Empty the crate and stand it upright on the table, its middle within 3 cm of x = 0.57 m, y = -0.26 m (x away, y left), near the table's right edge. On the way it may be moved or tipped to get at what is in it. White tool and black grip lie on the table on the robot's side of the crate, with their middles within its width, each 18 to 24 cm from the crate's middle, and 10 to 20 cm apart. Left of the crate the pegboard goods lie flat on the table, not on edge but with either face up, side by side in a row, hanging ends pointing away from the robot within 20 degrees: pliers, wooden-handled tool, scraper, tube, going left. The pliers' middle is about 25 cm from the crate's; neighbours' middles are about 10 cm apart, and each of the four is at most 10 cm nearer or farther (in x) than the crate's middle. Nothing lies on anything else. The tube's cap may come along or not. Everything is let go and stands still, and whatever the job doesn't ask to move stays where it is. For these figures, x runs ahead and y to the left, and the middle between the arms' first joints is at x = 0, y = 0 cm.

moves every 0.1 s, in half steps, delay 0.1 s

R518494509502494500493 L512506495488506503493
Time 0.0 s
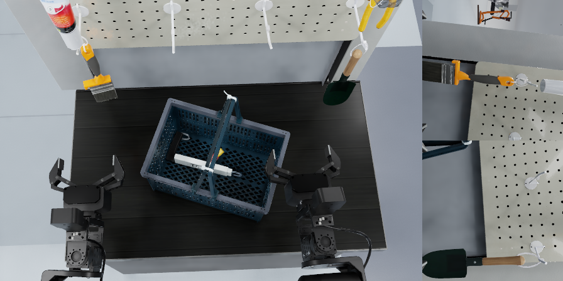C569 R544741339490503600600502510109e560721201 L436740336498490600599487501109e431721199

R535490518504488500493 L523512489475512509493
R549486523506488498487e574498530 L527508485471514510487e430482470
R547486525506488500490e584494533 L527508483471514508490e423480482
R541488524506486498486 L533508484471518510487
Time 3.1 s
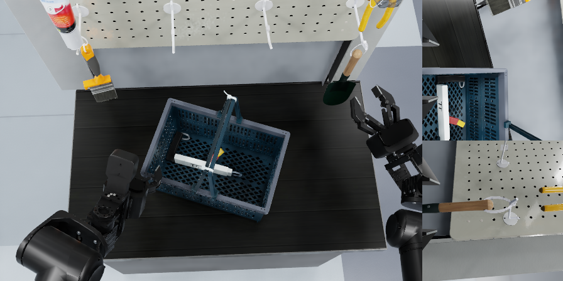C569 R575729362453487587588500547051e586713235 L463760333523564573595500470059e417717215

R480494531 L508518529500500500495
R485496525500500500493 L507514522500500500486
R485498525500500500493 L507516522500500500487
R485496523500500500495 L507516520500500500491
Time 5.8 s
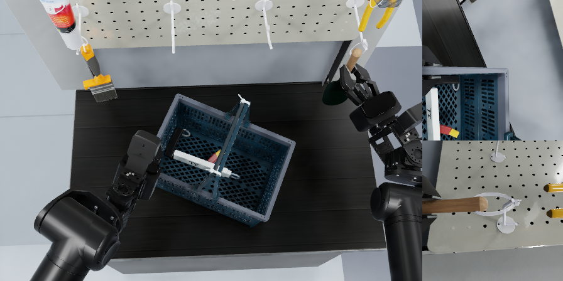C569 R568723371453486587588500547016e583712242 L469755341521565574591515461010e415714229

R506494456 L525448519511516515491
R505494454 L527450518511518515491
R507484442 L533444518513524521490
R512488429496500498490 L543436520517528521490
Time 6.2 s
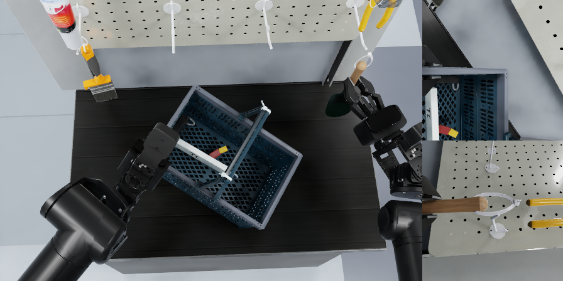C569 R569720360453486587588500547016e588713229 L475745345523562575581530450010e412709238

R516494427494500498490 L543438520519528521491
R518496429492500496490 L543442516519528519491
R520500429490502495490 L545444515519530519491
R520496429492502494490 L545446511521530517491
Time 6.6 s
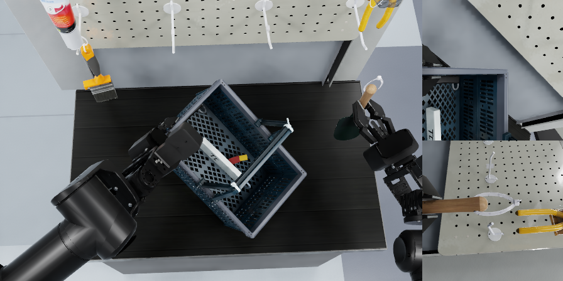C569 R572719347454491588589500546016e595711214 L484736347530558576564547439010e409702246

R518498429492500494490 L544448508523530517491
R518498429490500495490 L542452502523528517491
R520500429490502495490 L542452498525528515491
R520498429490502495490 L544456492525528515491
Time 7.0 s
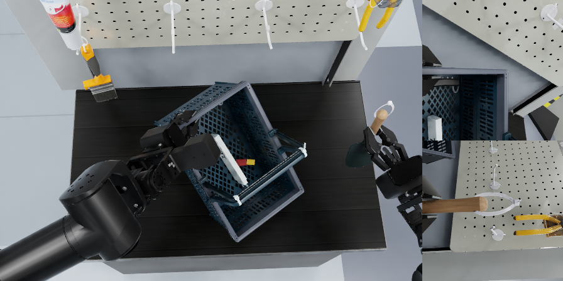C569 R576718331455499589589500545016e601704198 L493728347540549577541566437010e405695253

R520498429490500495490 L545456488527526516491
R518496429492500494490 L551454491523524521491
R518498429490500493490 L554454495519522525491
R518498429490502495490 L560450501516522529491
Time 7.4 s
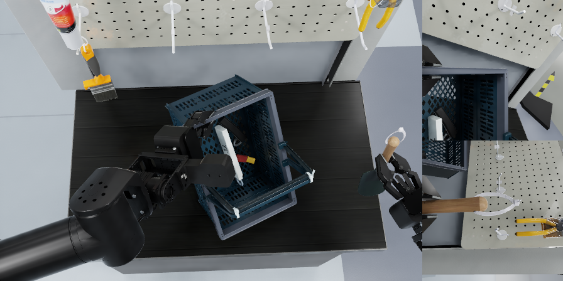C569 R579717319455505589589500545016e603697186 L501722345545546576521577440010e405689259

R518498429490502495490 L560452503514520531491
R512500457494502498490 L560458503516520529491
R505500486 L558462503518520529491
L550472495521522525491
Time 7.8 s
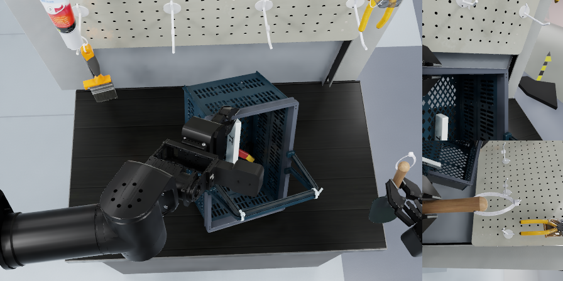C569 R581718310456509589590500544016e603691178 L514717344546550574492585447010e411679269

L545476488525524519491
L527490481527526512491
L515500477530526504491
L499510476530524498491
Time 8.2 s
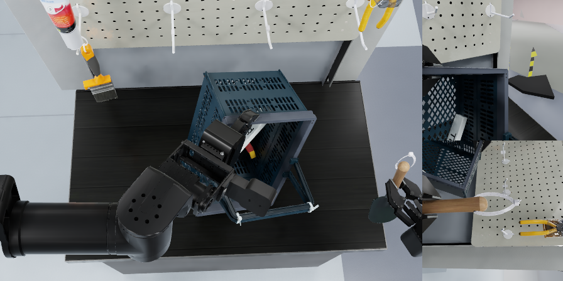C569 R581717310456509589590500544016e603691178 L519716340554541573478591465010e411675271

L493516474528524494491
L487522473531522492491
L481526473531518492491
L484518459532514494491
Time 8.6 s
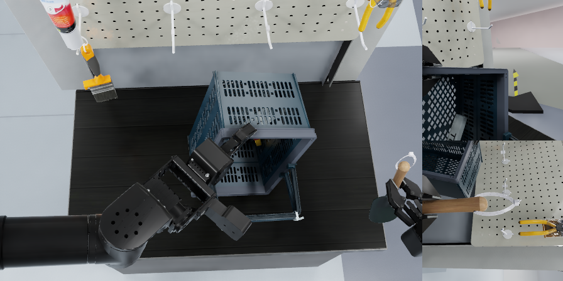C569 R581717310456509589590500544016e603691178 L517720334568521570480597490010e404678266

L489510449536510496491
L495504440534508496491
L500506432530506498491
L496510432530506496491
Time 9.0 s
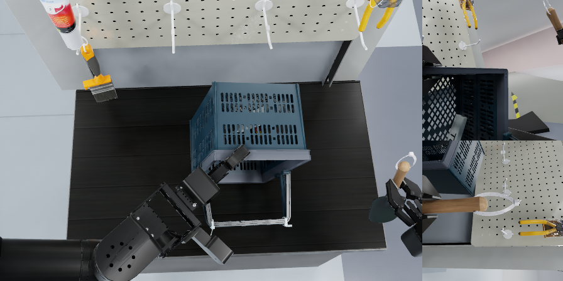C569 R581717310456509589590500544016e603691177 L514723323572503569481597515010e402683260

L494512434530506494491e500544466
L479524447527504487491e496548458
L460530458523502481491
L452532469521498481491
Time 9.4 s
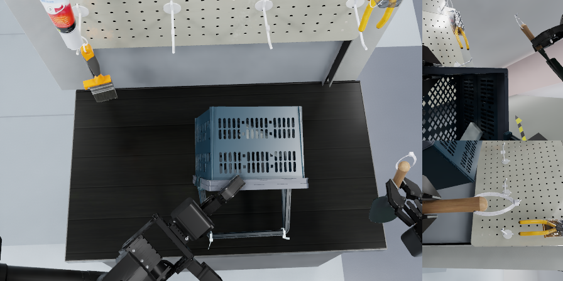C569 R581717310456509589590500544016e603691177 L510727311575484565490593535010e402691254

L451528473519498481491
L465520478517498489490
L477512481514500499491
L477496483516500501491
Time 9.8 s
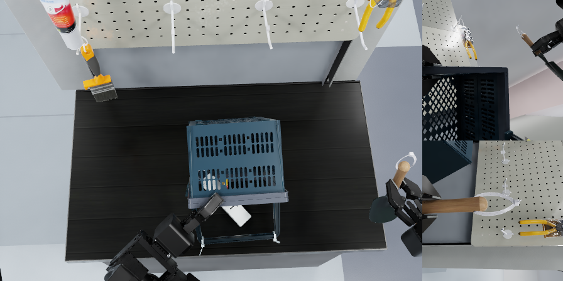C569 R581717310456509589590500544016e603691177 L502733306573471562497589545010e401696247

L471494482514500505490
L455494481512500505491
L441492481510500503490
L437492482510500501491
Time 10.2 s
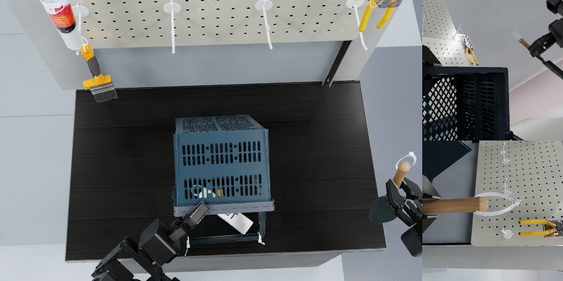C569 R581717310456509589590500544016e603691177 L493733302574469560493586551010e396695244

L437494478510500501491
L444502471514500501491
L448510463516502501490
L460522456520502501491
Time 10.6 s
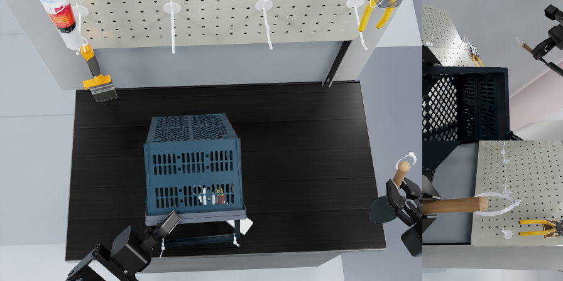C569 R581717310456509589590500544016e603691177 L481734296574465557493581558010e392694239

L471530450524500501490e510532465
L486526461520500501490e518534469
L493520474514500499490
L499508488510500499490
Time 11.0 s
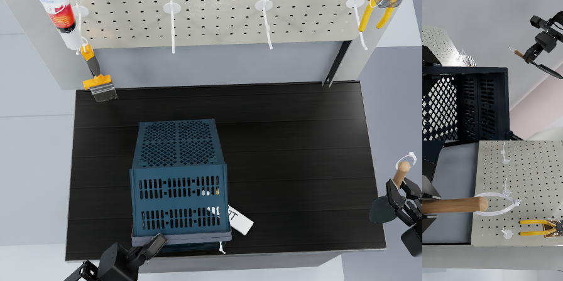C569 R581717310456509589590500544016e603691177 L476741288575459552492572569010e393698234

L502502496506500498490
L502496502
L504494506
L502490528
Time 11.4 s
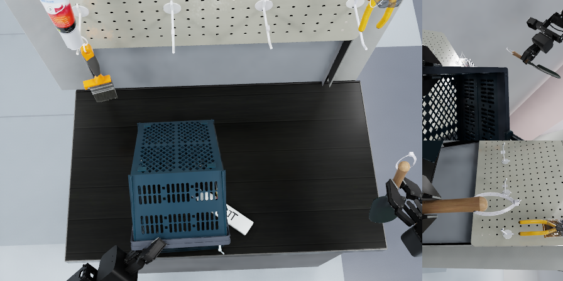C569 R581717310456509589590500544016e603691177 L476742289575458551492572569010e394699234

L499486550500500498491
L498480568500498498490
L498478574500500496490
L500476574498500496490
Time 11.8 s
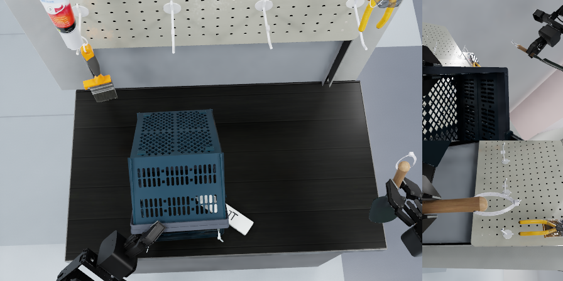C569 R581717310456509589590500544016e603691177 L475741301574460553493575566010e395698238

L500472572498500498490
L500468570496500498490
L500462570494500496490
L500452566488500495491e485476515
